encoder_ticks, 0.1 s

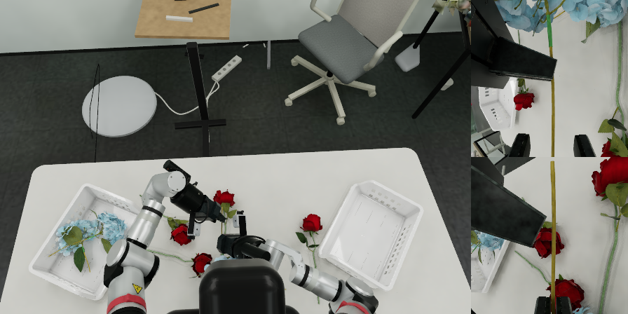R joints -36 -37 44 -120 -25 55 -21, 337 20 216, 45 58 -68, 13 -80 -59, 3. L joints -72 29 -27 -49 88 92 -92, 409 38 243, -30 -63 -71, 22 68 -70, 35. Camera 44 -10 1417, 46 -2 -89, -4 -100 0
1639,1626,2548,687,1765,2672,1804,3,1233,2373,1739,1487,3053,3090,1004,35

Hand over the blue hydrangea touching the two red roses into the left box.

1639,1626,2548,687,1765,2672,1804,0,1241,2367,1735,1481,3049,3080,1002,36
